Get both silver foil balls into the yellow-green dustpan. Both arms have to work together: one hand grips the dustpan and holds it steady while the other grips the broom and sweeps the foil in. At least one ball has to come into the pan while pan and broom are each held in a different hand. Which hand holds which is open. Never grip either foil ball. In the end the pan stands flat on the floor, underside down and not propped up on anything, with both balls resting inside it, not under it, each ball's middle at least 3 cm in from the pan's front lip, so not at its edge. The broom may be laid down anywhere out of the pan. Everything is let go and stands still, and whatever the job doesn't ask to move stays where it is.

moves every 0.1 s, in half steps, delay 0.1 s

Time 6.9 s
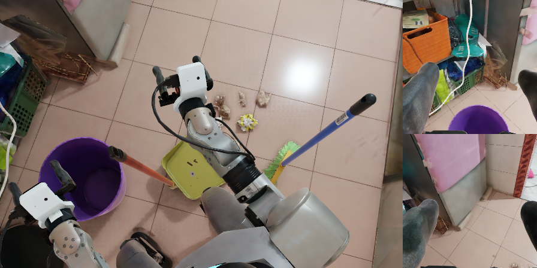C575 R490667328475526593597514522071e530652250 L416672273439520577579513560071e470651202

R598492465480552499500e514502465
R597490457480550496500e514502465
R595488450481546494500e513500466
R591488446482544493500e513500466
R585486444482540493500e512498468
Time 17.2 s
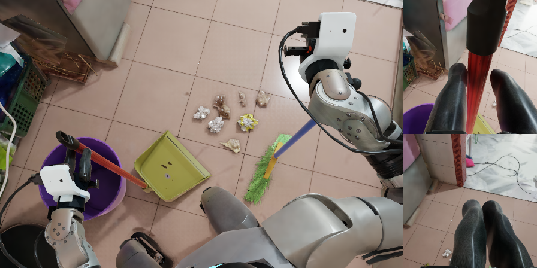C575 R546636329501539592600499500000e574620254 L437678286495530595599492508020e462648207

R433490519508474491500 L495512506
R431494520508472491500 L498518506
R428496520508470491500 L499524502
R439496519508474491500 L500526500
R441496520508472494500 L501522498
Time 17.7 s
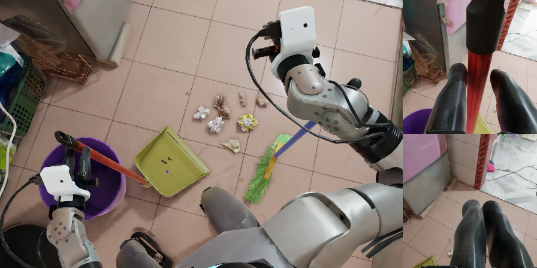C575 R528636332480537591597494524000e571619262 L436680287494526596599493508020e461648209

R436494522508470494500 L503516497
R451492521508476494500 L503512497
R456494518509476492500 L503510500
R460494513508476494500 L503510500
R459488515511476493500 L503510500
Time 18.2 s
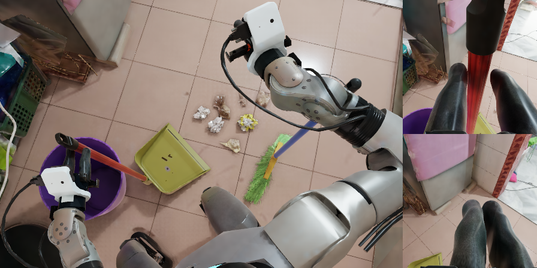C575 R515637334460536585589490546000e568618268 L436681287494526596599492509020e461648210

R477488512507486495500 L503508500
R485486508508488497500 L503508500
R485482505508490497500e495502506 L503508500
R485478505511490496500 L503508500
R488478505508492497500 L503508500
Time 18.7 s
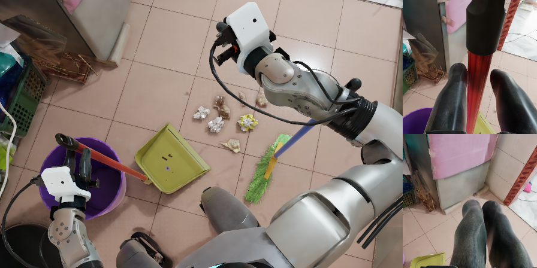C575 R508637333450534580582488556000e567617271 L436681287494526596599492509020e461647210

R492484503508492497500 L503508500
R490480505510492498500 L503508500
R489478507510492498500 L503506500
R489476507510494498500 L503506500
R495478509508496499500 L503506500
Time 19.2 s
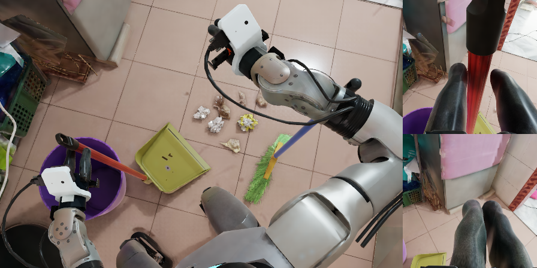C575 R504637332445535576577486563000e566617271 L436681287493526596599492509020e461647210

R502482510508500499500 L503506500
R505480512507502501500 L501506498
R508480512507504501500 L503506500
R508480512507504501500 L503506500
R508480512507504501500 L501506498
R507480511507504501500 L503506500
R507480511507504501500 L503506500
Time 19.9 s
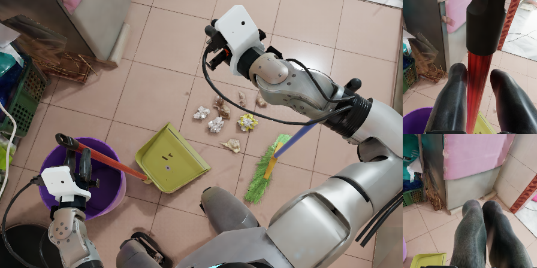C575 R504637331444534575576485563000e566617272 L436681287493527596599492509020e461647210

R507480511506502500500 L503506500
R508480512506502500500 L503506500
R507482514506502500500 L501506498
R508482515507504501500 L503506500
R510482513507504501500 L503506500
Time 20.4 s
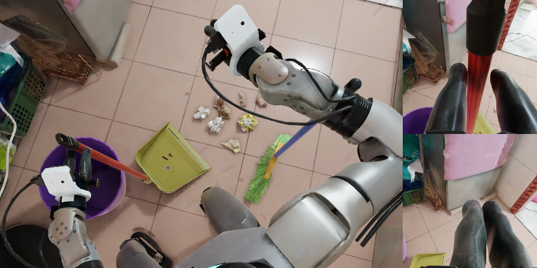C575 R503637331443534575575485564000e566617272 L436681287493527596599492509020e461647210

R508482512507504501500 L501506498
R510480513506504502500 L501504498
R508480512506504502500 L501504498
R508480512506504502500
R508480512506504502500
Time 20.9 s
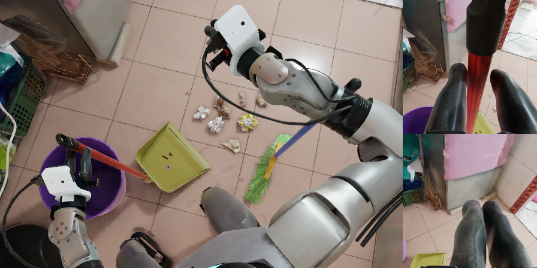C575 R504637331444535575575485564000e566618271 L436681287493527596599492509020e461647210

R508480512506504502500
R524490497504520501540
R540500481503534503540
R546504468499544504540
R547500467502546504540
R547502464502546504527
R550508463500546503512
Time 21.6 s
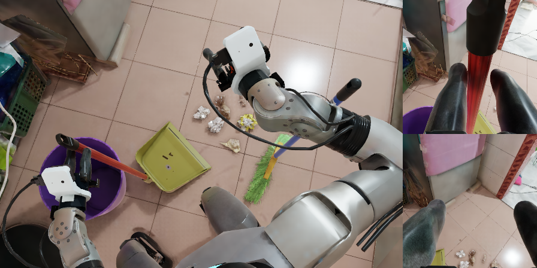C575 R512641324467536587591488540069e567623266 L436681287493527596599492509020e461647210

R549512461500544503500
R551514462500546503500
R552514463500546503500
R554514465502546504500
R554514465503546503500
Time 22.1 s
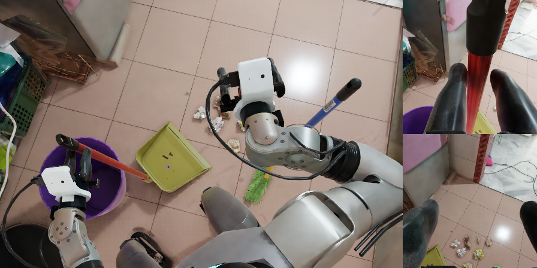C575 R521646314495539592599492509070e566631260 L436682287493527596599491509020e461647210

R555516463503546503500
R555516466502546501500
R558516466502546501500
R559516468504546501500e477538441
R560518467504546501500e470538430
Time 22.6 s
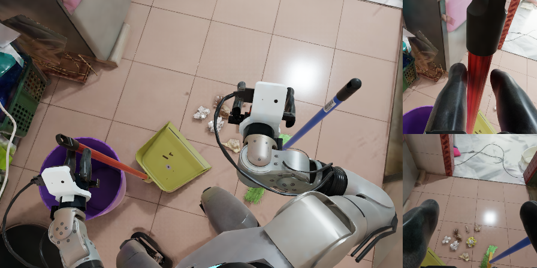C575 R531652306524542588597497476070e562639250 L436682287493527596599491509020e461647210

R561518468503546500500
R566514472504544495500
R566518472503546497500
R567518471504546498500
R550510482504532498500
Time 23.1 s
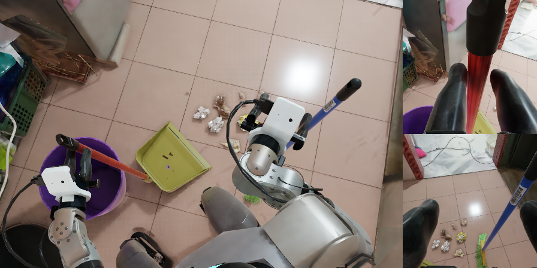C575 R541657299549543576584500446070e555645238 L436682287493527596599491509020e461647210

R546508484503528497500e470510461
R543510484503528497500e461512459
R547512479501530496500
R535502490502518491500
R530504489501516496500
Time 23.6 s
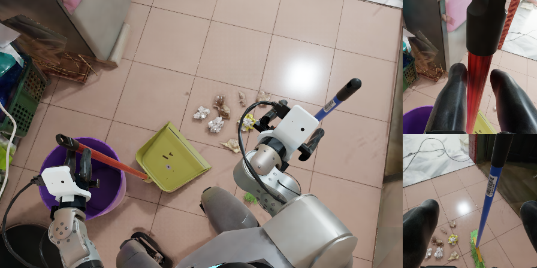C575 R548660295562543566572501431070e548647231 L436682287493527596599491509020e461647210

R528506489500516497500e470504477
R527506487500516497500e461506472
R527504487500516494500
R528498492501512493500
R525502492501512496500
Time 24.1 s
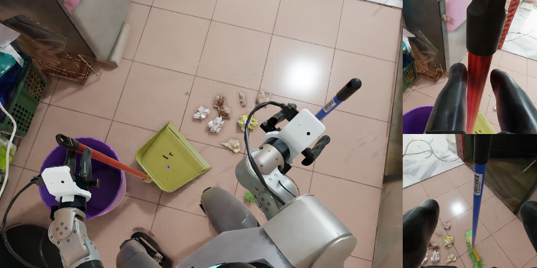C575 R552661293568544559565502424070e543648227 L436682287493527596599491509020e461647210

R522504490500512497500e483500489
R518504492500510497500e485500490
R514500493500506494500
R511496499500502494500
R508498497
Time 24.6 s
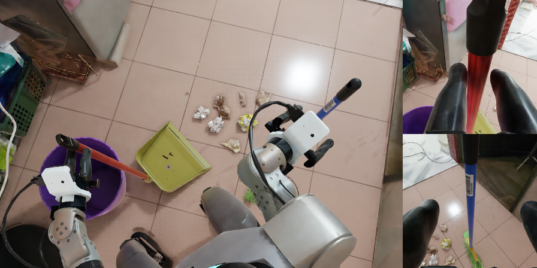C575 R554662293570544556561502421070e541648227 L436682287494527596599491509020e461647210

R507498498
R507498498
R507498498
R505500497
R505498497
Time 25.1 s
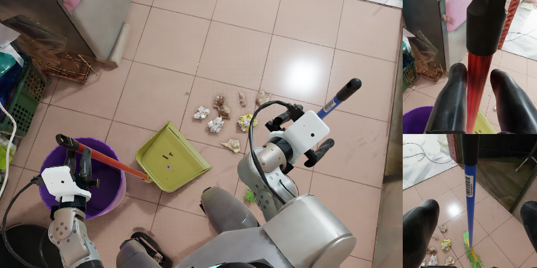C575 R554662293571544556561502421070e542648227 L436682287494527596599491509020e461647210

R505498497
R505498497
R505498497
R505498497
R504498498
R504498498
R523498517501494496500
R541500535502488494500
R553502548502486494500
R558506549501486496500
R559504548501486496500
R561504549501486496500
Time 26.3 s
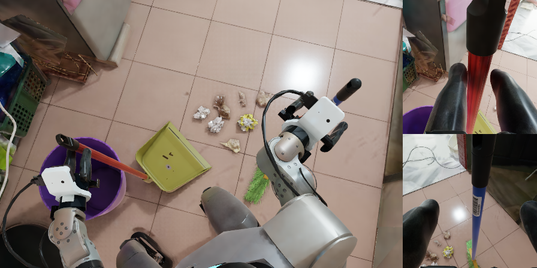C575 R563662303565540565570503429070e548647231 L436682287494527596599491509020e461647210

R556504542501488496500
R551502536501488496500
R542500525500494497500
R537498518
R526498509500502497460
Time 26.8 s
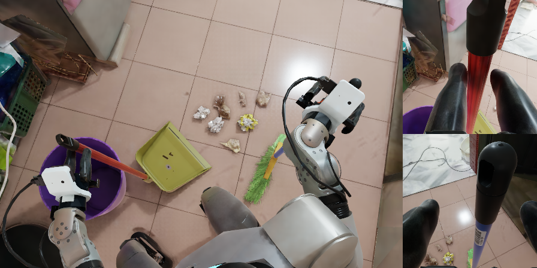C575 R570663310559539571576502435070e554645234 L436682287494527596599491509020e461647210

R519498503500502497460
R514496499500502497460
R513494500500502497463
R511494499500502497475
R511494499501502496479
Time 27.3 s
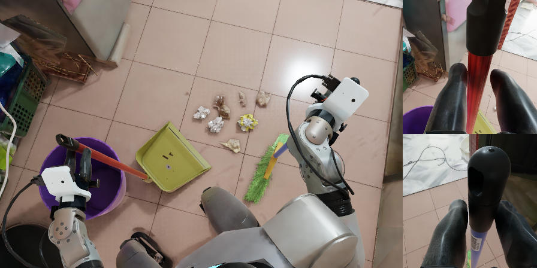C575 R571663311559539571576502435022e555645235 L436682287494527596599491509020e461647210

R511494499501502496479
R511494499503502497479
R511494499
R511494499
R512456505
R509420511500500497490
R508390531498494499490
R508384549500492500490
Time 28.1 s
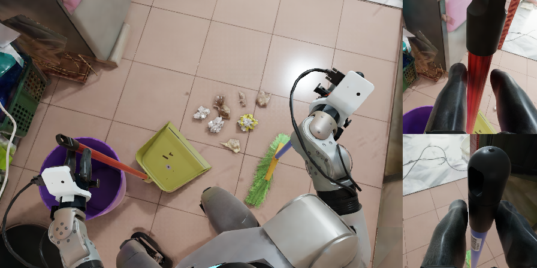C575 R572654313559540570577500436022e558643241 L436682287494527596599491509020e461647210

R483396559500484500490e527470592
R459410560502478501490
R444442547500476497490
R438464539500476494490
R436478532501478493490
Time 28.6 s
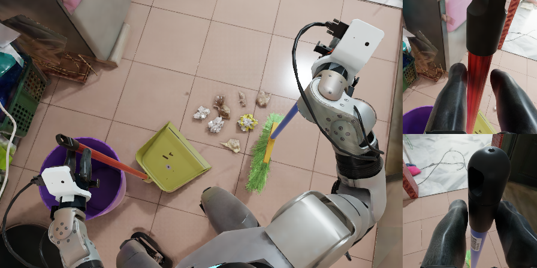C575 R562638325545540580587501451022e562638257 L436682287494527596599491509020e461647210

R430482530501474493490
R426484529504472493490
R425486526505472494490
R424488522506472492490
R423486519508472491490
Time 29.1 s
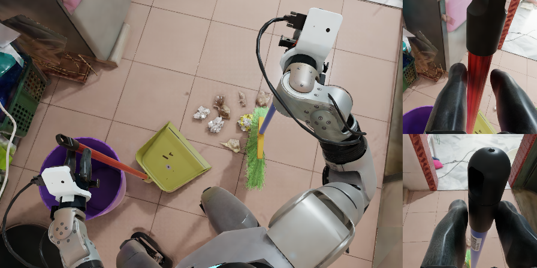C575 R545637330528539588596498470022e559637263 L436682287494527596599491509020e461647210

R430484517509474492490
R430486517509472492490
R428488520509468492490
R442486519509474492490
R442488519509472492490
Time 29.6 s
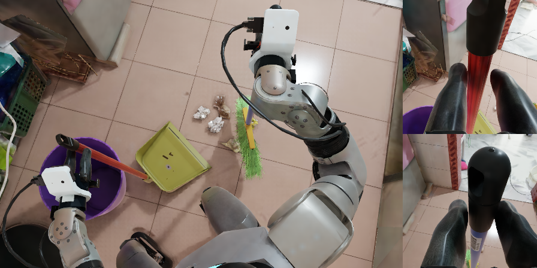C575 R527638333507535593600495495022e556637267 L436682287494527596599491509020e461647210

R436490516511470493490
R453488515510478495490
R457486513511478496490
R460486510511478496490
R460484510511478496490
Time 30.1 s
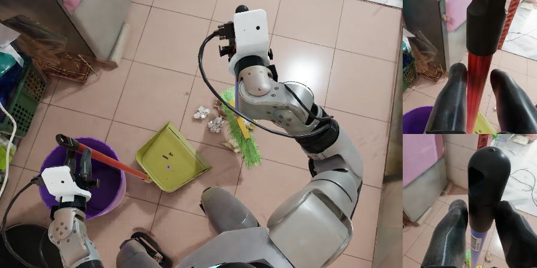C575 R515640334487534593598491517022e554637269 L436682287494527596599491509020e461647210

R468482504513482498490
R475482502514486499490
R482480500513490500490
R487478502513492500490
R490478502511494499490
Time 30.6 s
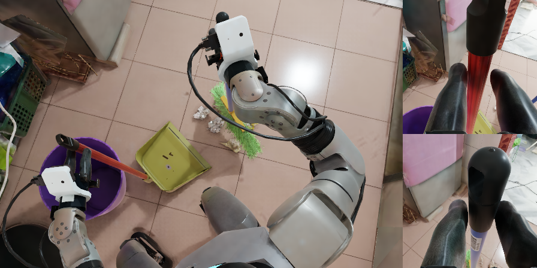C575 R508641333475532592595488530022e555636269 L436682287494527596599491509020e461647210

R490478502511494499490
R492476503511496499490
R493476505513496500490
R496476507511498502490
R502474510511500502490
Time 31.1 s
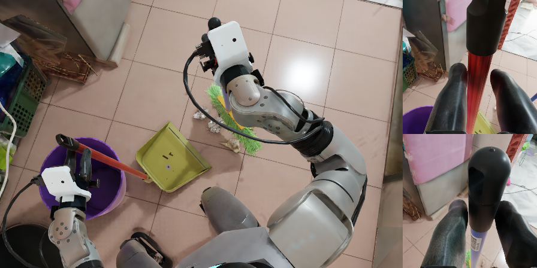C575 R505643331470531590592487536022e555636269 L436682287494527596599491509020e461647210

R507472511511504502490
R507472511509504502490
R508472512509504502490
R507474511509504502490
R507472511509504502490
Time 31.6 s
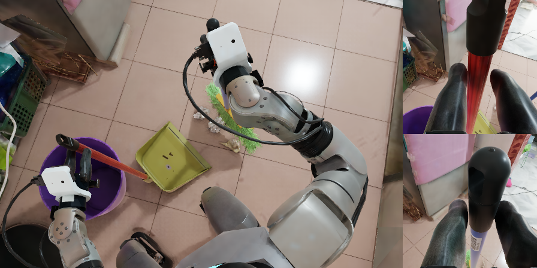C575 R505642331469531590592487536022e555636269 L436682287494527596599491509020e461647210

R508472512509504502490
R508472512509504502490
R507472511509504502490
R507472511510504503490
R508472512510504503490
R508472512510504503490
R508472512510504503490
R508472512509506502490
R508472512509506502490
R508472512509506502490
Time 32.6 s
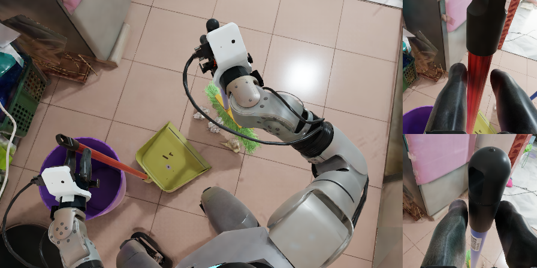C575 R505642331470531590592486536022e555636269 L436682287494527596599491509020e461647210

R507474511509504502490
R507474511509504502490
R507474511509504502490
R507474511509504502490
R490476536509502502490
R474478562507500501490
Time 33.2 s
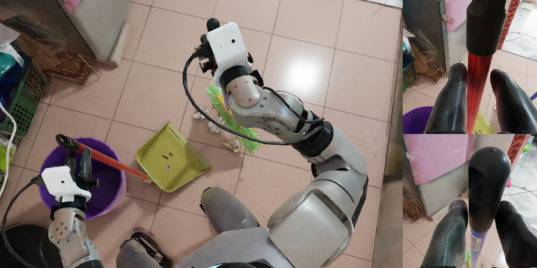C575 R504642332469530590592486536022e554636271 L436682287494527596599491509020e461647210

R464488579504500498490
R480494557
R482500555501502496490
R476502561500500494490
R463498577
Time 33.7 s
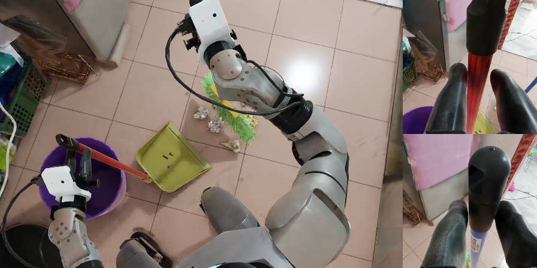C575 R496642344467532589591485539022e545634278 L436682287494527596599491509020e461647210

R476492556
R473502550501500498490
R464510554
R462512560501500496490
R471522531
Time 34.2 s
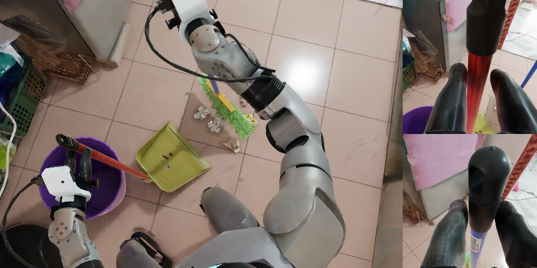C575 R487646355466535587590484542022e535632283 L436682287494527596599491509020e461647210

R482528506506502500490
R485528487
R483520483505502504490
R483504483505500507490
R483492486506500508490
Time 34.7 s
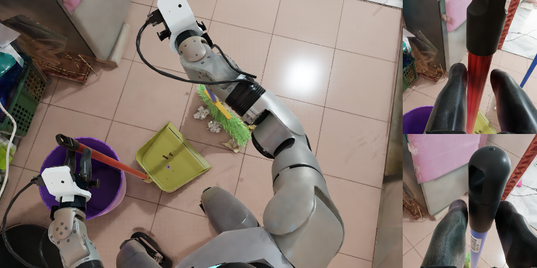C575 R484656353467536587590483541022e531634282 L436682287494527596599491509020e461647210

R480492480503498508490
R477492478501498508490
R477492475498496509490
R477490472497494510490
R478490471495494509490
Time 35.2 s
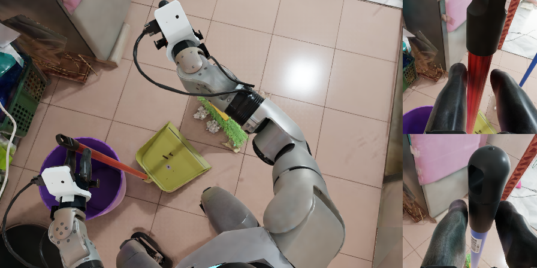C575 R482657348465535587590485542022e532637280 L436682287494527596599491509020e461647210

R478486471497494510490
R481484473498496509490
R482480474499496510490
R481478473499496510490
R478478473499496510490
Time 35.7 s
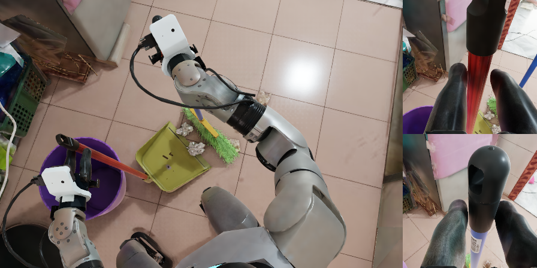C575 R479658340460538584588491546022e533639277 L436682287494527596599491509020e461647210

R477480472498494511490
R477482472498494511490
R475482471498496511490
R472482468498498511490
R472472471499498510490
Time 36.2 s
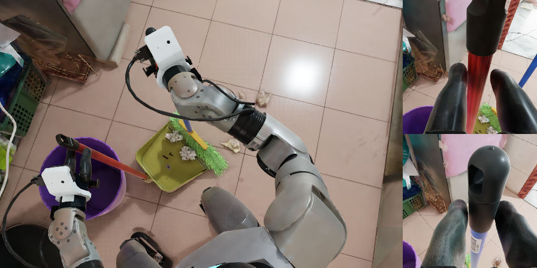C575 R475658333456539581587497549022e533641275 L436682287494527596599491509020e461647210

R474464475501498508490
R485442487
R491424498
R505408515502502507490
R519404527502506507490
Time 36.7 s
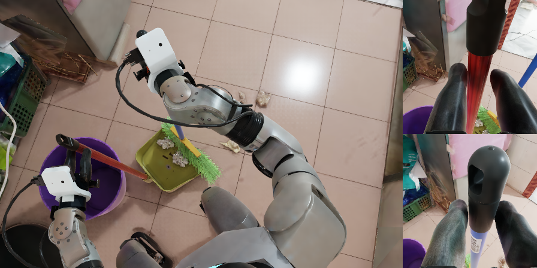C575 R473649330455539580587499549022e532640276 L436682287494527596599491509020e461647210

R516432521502504504490
R528448526502508504490
R541454535502512504490
R547448540503512505490
R561454534503518505490
